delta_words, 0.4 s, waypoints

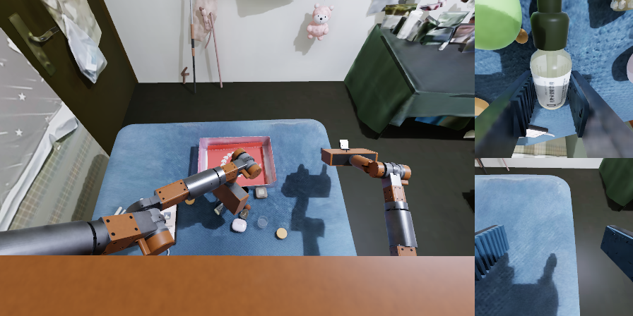R 402 751 525, 2 70 71, 100 -3 0, 88. L -60 846 315, -24 94 -24, 67 -1 -74, 27. Base. Head 0 57. Camera 876, 1 84 55, 100 -1 0

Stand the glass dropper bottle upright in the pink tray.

R right 0 tipaway 0 L right 9 up 56 away 61 tipaway 13 ccw 8 tipright 11 close 27 B500500500
